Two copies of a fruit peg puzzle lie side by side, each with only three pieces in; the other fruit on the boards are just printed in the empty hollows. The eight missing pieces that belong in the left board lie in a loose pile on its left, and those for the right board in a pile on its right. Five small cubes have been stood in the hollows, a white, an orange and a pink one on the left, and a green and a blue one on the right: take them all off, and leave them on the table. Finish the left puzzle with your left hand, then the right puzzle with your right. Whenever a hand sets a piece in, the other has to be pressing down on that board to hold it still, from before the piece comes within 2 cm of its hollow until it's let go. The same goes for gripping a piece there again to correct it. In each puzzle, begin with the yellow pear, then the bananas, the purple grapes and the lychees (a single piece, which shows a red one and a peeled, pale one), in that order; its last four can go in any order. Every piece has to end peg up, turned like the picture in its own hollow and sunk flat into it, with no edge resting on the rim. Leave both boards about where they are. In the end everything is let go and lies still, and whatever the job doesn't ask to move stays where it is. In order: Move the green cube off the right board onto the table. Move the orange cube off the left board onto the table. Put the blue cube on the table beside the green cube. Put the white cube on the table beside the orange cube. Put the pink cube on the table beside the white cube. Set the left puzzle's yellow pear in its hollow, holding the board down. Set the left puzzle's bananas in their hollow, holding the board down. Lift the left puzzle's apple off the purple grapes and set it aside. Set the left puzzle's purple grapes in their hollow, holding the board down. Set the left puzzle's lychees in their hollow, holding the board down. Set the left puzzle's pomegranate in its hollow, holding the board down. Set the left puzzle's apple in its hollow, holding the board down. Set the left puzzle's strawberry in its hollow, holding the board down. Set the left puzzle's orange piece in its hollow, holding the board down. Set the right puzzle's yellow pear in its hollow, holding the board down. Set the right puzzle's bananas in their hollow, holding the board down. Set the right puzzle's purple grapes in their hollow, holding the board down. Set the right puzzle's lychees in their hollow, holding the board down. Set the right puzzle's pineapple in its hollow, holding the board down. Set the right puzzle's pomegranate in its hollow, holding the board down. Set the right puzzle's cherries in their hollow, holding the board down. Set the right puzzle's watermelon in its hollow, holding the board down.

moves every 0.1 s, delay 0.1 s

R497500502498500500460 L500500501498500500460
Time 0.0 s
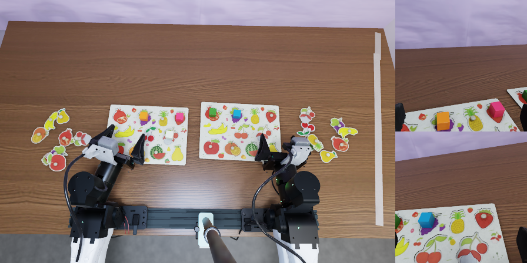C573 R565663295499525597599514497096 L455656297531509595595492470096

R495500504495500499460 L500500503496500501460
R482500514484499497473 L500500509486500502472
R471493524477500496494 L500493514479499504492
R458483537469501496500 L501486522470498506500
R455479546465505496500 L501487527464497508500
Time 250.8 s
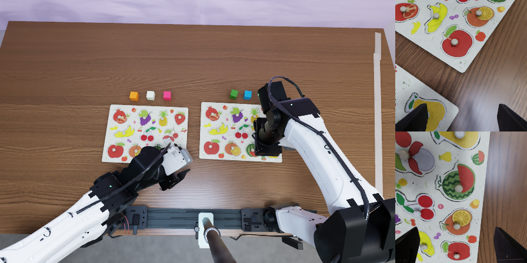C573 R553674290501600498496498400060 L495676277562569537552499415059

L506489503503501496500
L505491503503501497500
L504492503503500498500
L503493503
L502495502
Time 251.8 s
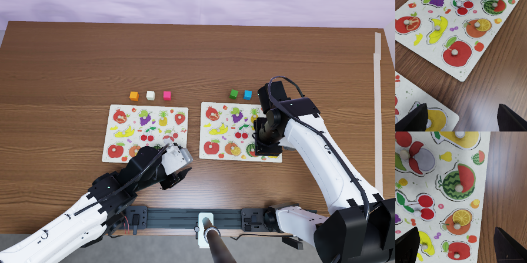C573 R553674290501600498496498400060 L496673277565565539551500414059

hold
hold
hold
hold
hold
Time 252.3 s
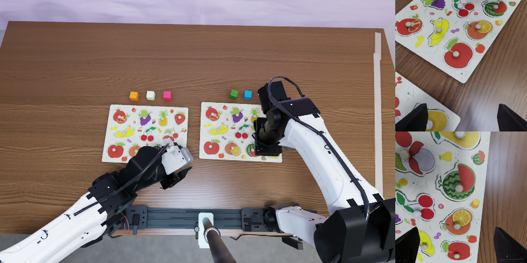C573 R553674290501600498496498400060 L496673278565565539551500414059

hold
hold
hold
hold
hold
hold
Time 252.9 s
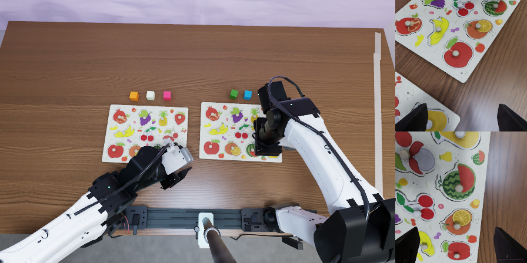C573 R553674290501600498496498400060 L496673278565565539551500414059

hold
hold
hold
hold
hold
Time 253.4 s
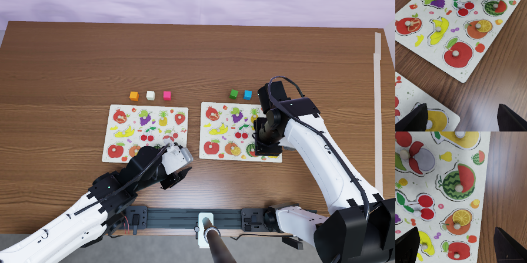C573 R553674290501600498496498400060 L496673278565565539551500414059

done
